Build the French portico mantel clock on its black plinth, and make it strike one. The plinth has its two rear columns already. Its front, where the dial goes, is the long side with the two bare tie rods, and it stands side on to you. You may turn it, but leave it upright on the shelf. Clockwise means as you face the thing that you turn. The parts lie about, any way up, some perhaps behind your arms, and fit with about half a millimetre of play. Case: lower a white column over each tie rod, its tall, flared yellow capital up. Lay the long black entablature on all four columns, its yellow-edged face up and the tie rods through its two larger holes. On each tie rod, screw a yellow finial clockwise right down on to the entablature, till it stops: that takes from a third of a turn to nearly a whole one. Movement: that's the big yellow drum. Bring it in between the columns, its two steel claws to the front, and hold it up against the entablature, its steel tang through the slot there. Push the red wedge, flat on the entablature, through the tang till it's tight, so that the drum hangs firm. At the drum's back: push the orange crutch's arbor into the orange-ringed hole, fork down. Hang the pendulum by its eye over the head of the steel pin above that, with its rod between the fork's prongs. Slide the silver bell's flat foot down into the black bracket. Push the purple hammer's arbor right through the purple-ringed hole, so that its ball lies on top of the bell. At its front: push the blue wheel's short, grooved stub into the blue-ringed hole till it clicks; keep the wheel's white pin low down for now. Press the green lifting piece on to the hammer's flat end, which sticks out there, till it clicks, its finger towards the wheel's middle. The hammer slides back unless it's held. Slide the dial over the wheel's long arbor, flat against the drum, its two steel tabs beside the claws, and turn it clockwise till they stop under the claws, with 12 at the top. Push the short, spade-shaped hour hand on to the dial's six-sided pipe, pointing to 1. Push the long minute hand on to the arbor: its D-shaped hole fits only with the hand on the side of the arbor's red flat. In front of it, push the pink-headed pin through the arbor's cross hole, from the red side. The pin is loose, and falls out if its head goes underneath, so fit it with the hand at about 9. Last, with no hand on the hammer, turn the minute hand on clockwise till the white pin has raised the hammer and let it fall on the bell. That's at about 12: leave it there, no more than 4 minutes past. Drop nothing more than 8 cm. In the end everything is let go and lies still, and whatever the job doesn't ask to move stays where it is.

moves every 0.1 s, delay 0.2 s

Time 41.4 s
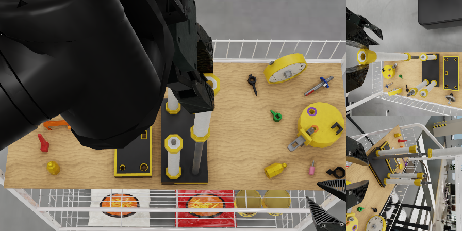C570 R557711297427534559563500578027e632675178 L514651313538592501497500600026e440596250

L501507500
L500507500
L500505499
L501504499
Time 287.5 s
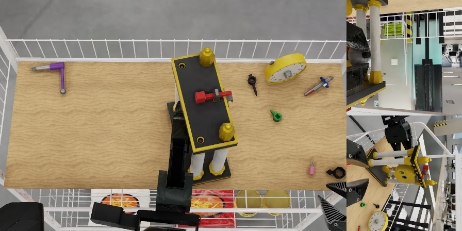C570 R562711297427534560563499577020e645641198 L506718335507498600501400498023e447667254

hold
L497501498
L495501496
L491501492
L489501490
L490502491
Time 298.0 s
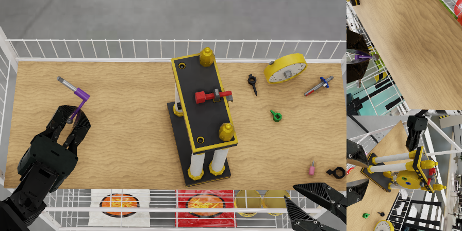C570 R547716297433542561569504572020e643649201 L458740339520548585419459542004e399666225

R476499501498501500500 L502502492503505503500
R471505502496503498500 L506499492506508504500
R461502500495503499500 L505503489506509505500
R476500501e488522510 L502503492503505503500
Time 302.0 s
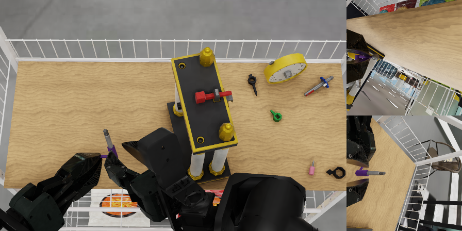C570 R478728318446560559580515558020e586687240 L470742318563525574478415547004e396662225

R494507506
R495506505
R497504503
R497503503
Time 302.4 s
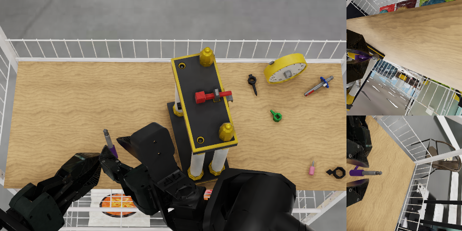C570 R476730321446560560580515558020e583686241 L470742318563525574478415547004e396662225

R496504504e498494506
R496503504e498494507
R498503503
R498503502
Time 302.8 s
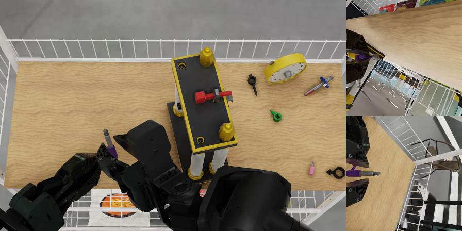C570 R474732322446559560580515557020e581686242 L470742318563525574478415547004e396662225

R497502501
R498501501
R498500500500500500486
R499500500500500500486
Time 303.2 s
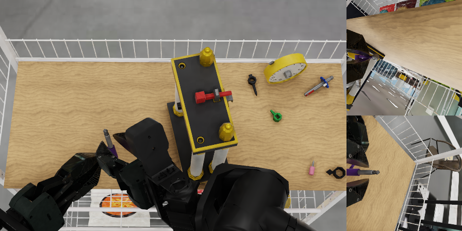C570 R474733323447560560581515557020e581685243 L470742318563525574478415547004e396662225

R499500500500500500490
hold
hold
hold
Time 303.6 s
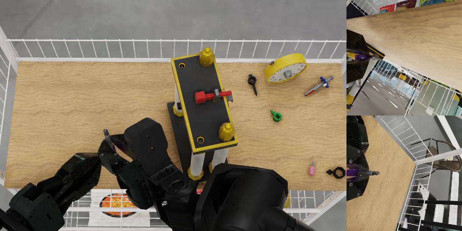C570 R474733323446560560580515558007e580685243 L470742318563525574478415547004e396662225

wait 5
L500500500500500500509
L500500500500500500509
L500500500500500500507
hold
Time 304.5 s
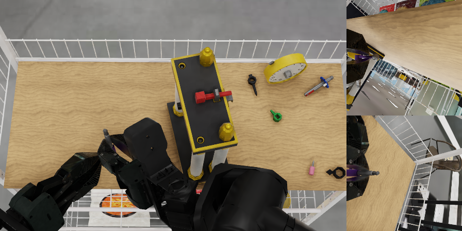C570 R473733323446560560581515557007e580685243 L470742318563525574478415547008e396662225

hold
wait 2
L498499497
L495499495
L490497490
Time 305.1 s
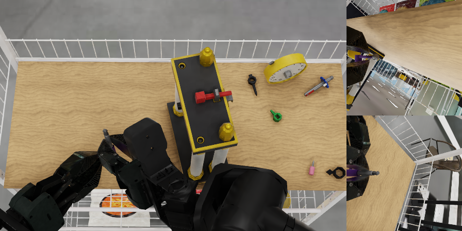C570 R473733323446560560581515557007e580685243 L470742318563525574478415547012e396662224

L488496487e492487497
L489497488e494487499
L492497490
L493498493
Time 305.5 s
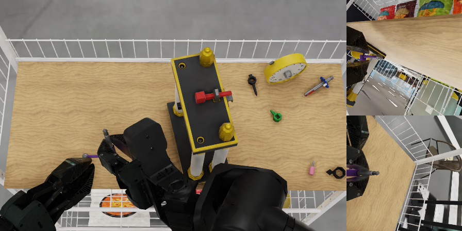C570 R473733323446560560581515557007e580685243 L466740314563524574478415547012e394659223

L495498494
L496498494
L495499494e499491504
L495499494e500490505
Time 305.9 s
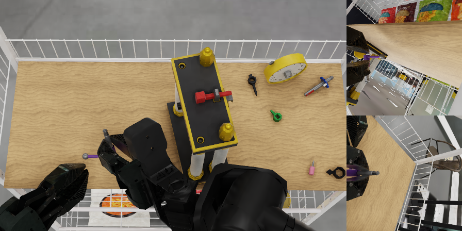C570 R473733323446560560581515557007e580685243 L464740311563525574478415547012e392656221

L496498494
L497499496
L498500499
hold
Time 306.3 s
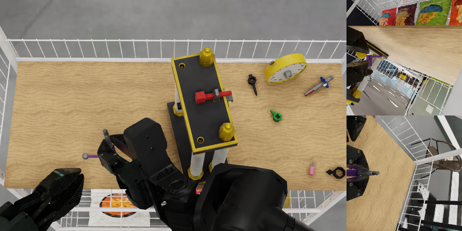C570 R473733323446560560581515557007e580685243 L462739309563524574478415547012e392654222

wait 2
R512501491497503507500
R523502481494506513500
R529507476492507515500
R525503475492506516500
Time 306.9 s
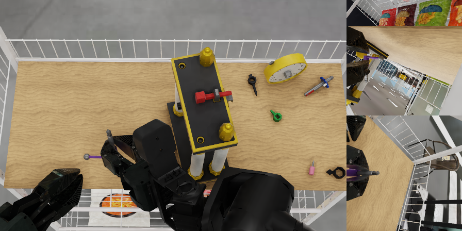C570 R477732321445558560581521554007e584687240 L462739309563524574478415547012e392654222

R524503478492507516500
R521503480493507516500
R512504487493506516500
R505504495492507515500
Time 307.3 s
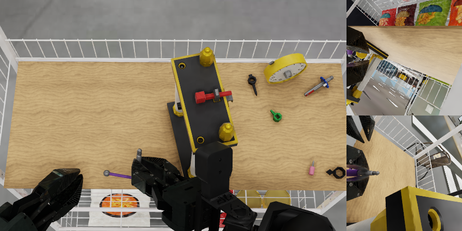C570 R488734313438551560578545542007e597693227 L462739309563525574478415547012e392654222

R500504501492507515500
R496505503493507516500
R497505505493508515500e486513484
R497506504492507515500
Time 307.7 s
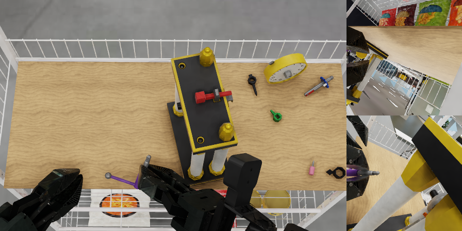C570 R489734312433543561569566529007e598696218 L462739309563525574478415547012e392654222

R497504505492507516500
R498505505492508515500
R497505504492507515500
R497505504493507516500
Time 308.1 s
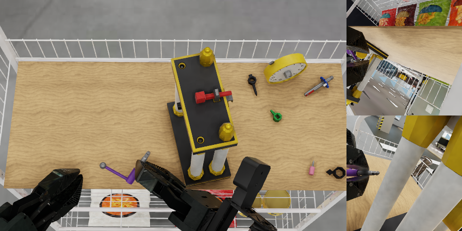C570 R487735314431534564554583514007e593701213 L462739309563525574478415547012e392654222

R498505505493508515500
R497507504492507515500
R497505505492507516500
R498505505492507515500
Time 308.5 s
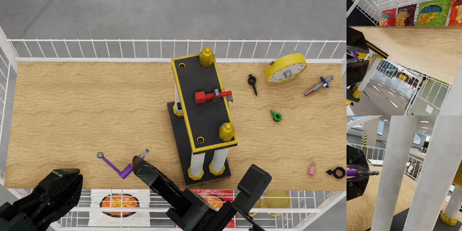C570 R486736316431526567535594500007e587704209 L462739309563525574478415547012e392654222

R497505504493507515500
R497505505493507515500
R497506505492507515500e490501500
R498505505492508516500e492500502
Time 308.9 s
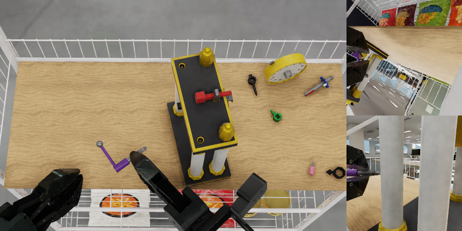C570 R484737318433518572512598487007e580706206 L462739309563525574478415547012e392654222

R496503501496504508500
R497502499
hold
hold
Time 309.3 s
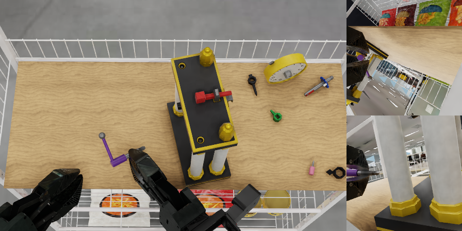C570 R483738319436514576495597478007e577706206 L462739309563525574478415547012e392654222

L500500499494499494514
L501500499489499489514
L499500500488498488511
L500499500487498487500
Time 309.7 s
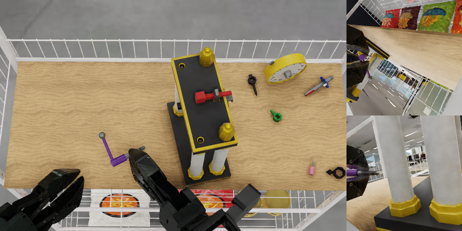C570 R483738320436514576495597478007e577706206 L462739308564525573472420552019e392654222

L501500499487498487500
L500500500488498487500
L501501499487498487500
L500501499487498488500
